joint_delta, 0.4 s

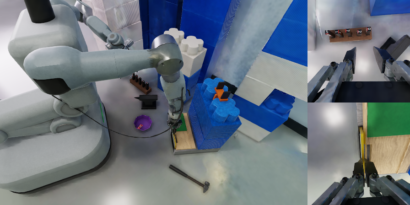R joints 29 81 -135 74 89 -31 -15, 440 -257 108, -5 -25 -97, 96 -27 2, 4. L joints 27 -24 40 -131 -121 0 -80, 341 247 275, 34 14 -93, 38 -93 0, 33. Camera 160 -642 1022, 21 58 -79, 94 -35 0

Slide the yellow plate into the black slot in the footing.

R500486499504492523500496 L500500500500500500500501
